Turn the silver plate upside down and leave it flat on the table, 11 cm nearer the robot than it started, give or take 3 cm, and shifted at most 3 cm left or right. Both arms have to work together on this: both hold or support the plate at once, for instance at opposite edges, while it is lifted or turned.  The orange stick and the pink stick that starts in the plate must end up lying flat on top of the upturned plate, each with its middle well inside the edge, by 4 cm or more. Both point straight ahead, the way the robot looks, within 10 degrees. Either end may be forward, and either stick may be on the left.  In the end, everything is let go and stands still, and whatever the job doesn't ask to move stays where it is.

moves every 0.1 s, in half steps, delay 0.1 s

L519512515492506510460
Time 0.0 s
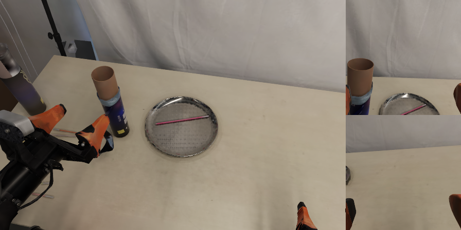C553 R583636288514525596599505485100 L456593321541510590590480461100

L540524529486514521460
L568544548476524535460
L585556561472530544460
L597566569469534551466
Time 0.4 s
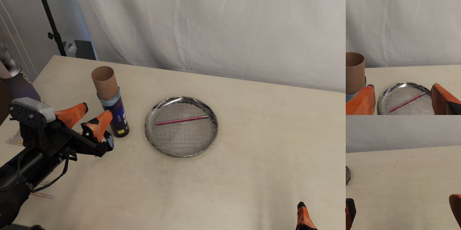C553 R583636288514525596599505485100 L463597327546524585589487456044

L603572570469536549483
L603578572469538549500
L603584572469538549500
L598590573470540546500
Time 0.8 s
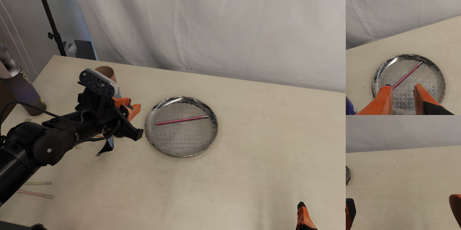C553 R583636288514525596599505485100 L479609340550553569580503439018

L593596572470540544500
L581600572474540544500
L575606571475540541500
L565614571475540537500
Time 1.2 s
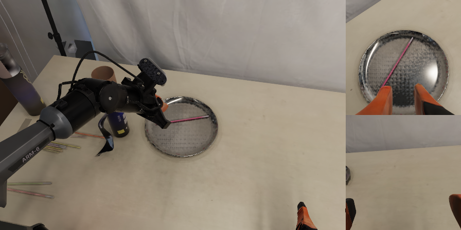C553 R583636288514525596599505485100 L494626354546576547562510423018

L554618571477540537500
L543620567478540535500
L535618565480540532500
L523608559481536528500
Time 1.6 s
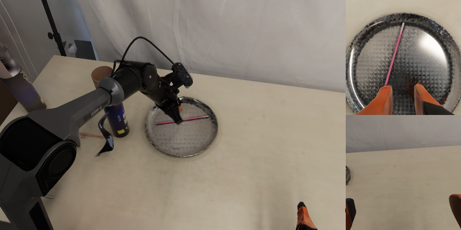C553 R583636288514525596599505485100 L504646366537589527541510409018

L516598552484532523500
L508582541487526519500
L506570533489522516500
L503552524490518512500
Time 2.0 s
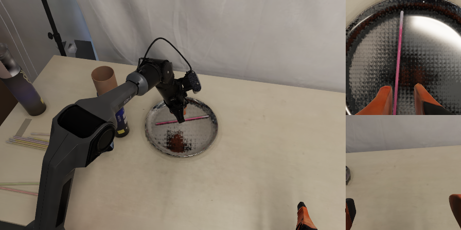C553 R583636288514525596599505485100 L507662376529595514524507403018

L501540516492514510500
L497524507495508507500
L496510501497504505500
L498504498
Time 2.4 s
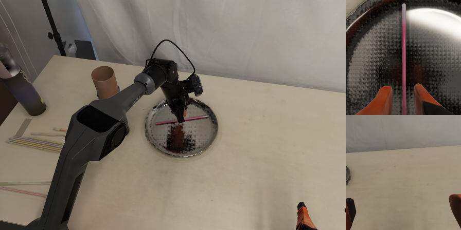C553 R583636288514525596599505485100 L508668379525596509517505402018

hold
L499502496
L497504494
L499504496
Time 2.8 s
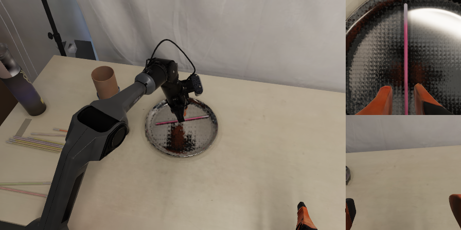C553 R583636288514525596599505485100 L508668379525596509517505402018

L500502498
hold
hold
hold
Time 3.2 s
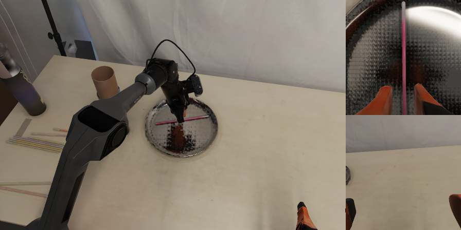C553 R583636288514525596599505485100 L508669379524597508517504402018

hold
L500506500
L500512500
L500514500
L500520498
L500524498
L500524500
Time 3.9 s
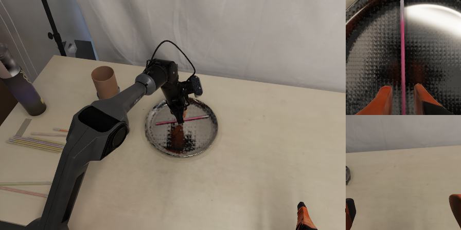C553 R583636288514525596599505485100 L508670378524597508516504401018

L500524502
L502524502
L502522502
L502522502
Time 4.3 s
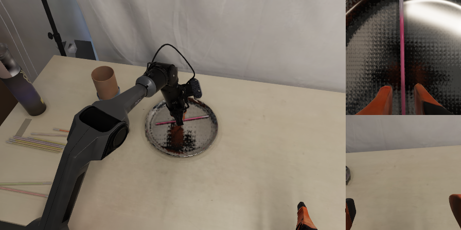C553 R583636288514525596599505485100 L507673378523597507516504401018

L504522499
L504520499
L504522499
L504524499
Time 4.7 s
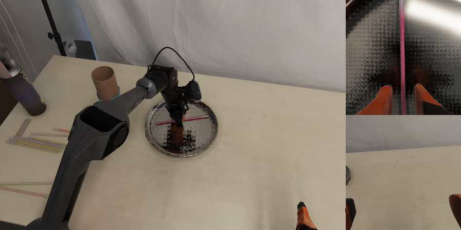C553 R583636288514525596599505485100 L507675378523597508516504401018

L506522499
L506522499
L506522499
L506520499
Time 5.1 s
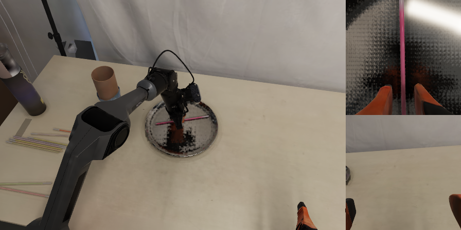C553 R583636288514525596599505485100 L507678378523597508516504401018

L506522499
L506524499
L506522497
L506522497
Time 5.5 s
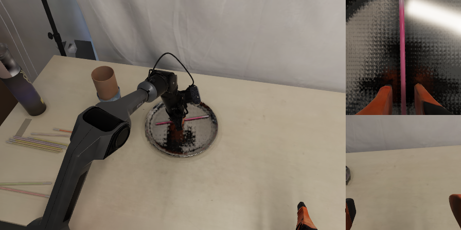C553 R583636288514525596599505485100 L507680379523597508516504401018

L500500500500500500500
L500500500
hold
hold
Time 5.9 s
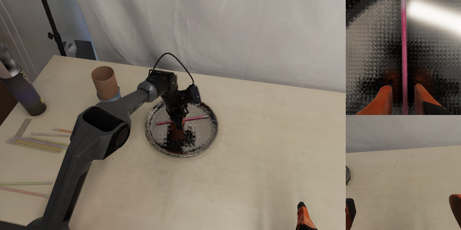C553 R583636288514525596599505485100 L507680379524597509516505401018

L500502500500500500482
L500502500500500500482
hold
hold
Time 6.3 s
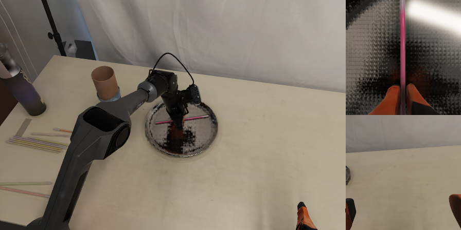C553 R583636288514525596599505485100 L507680379524597509516505401003

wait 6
L503470504506500497498
L507440507511500494498
L502398491516496489498
L497366476519492484498
L482380436517484481498
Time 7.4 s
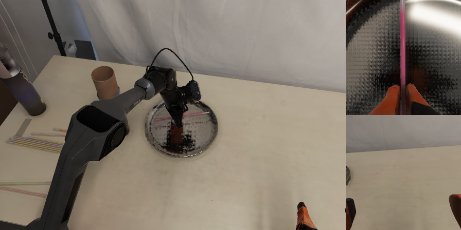C553 R583636288514525596599505485100 L507672378526596512516508402003

L470404406514476477498
L457446382506470477498
L453474373504468477498
L440498379500466480498
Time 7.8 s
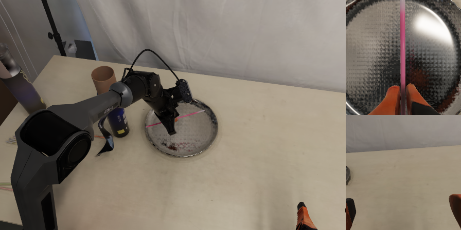C553 R583636288514525596599505485100 L499658361532592520528511405003

L429510387501464482498
L409522410501460485498
L392528427500458490498
L375532453501456496498
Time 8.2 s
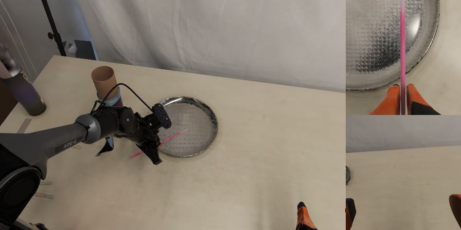C553 R583636288514525596599505485100 L486661341534591524546506411003

L367534466500458500498
L365538477501460504498
L368540483499462506498
L384542482495466507498
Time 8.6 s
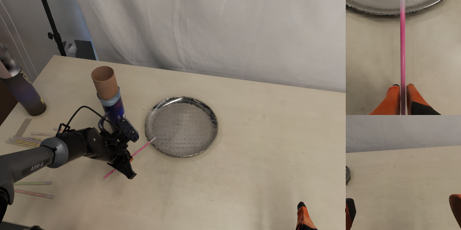C553 R583636288514525596599505485100 L463668333527592528565504424003

L401542480493472507498
L429542479489480506498
L451544477487486505498
L472540479486490503498
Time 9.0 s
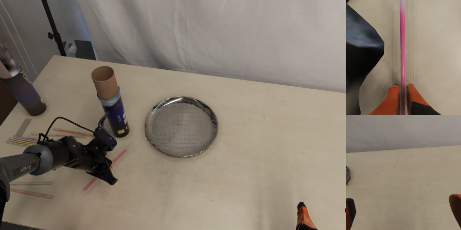C553 R583636288514525596599505485100 L448675330519595526575503434003

L484536481486494503498
L492522489492496502498
L493512495
L494506499
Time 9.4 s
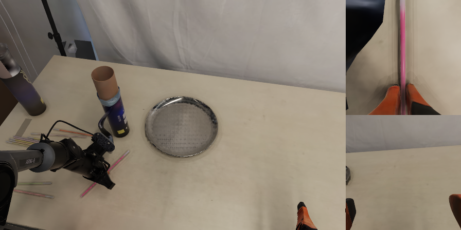C553 R583636288514525596599505485100 L446680327518596519576499435003

L496504501
L496504501
L496502501
L496502499
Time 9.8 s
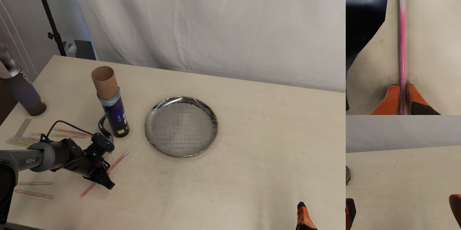C553 R583636288514525596599505485100 L446680327518596519577499436003

hold
hold
hold
hold
